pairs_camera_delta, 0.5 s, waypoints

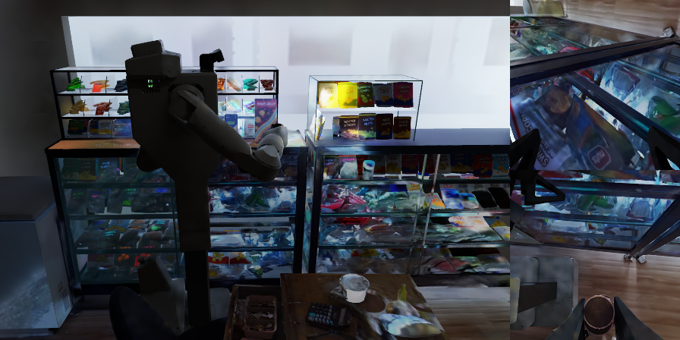R 83 -58 1986, -12 57 81, 99 1 14, 23. L 0 -17 2203, 75 58 33, -65 74 18, 89. Camera 640, 0 -94 -34

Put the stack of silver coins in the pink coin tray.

R: position x=-14 y=+156 z=-110 rotation rx=-0.4 ry=+32.5 rz=+13.9 grip=-4 | L: position x=-1 y=-1 z=+2 grip=-1
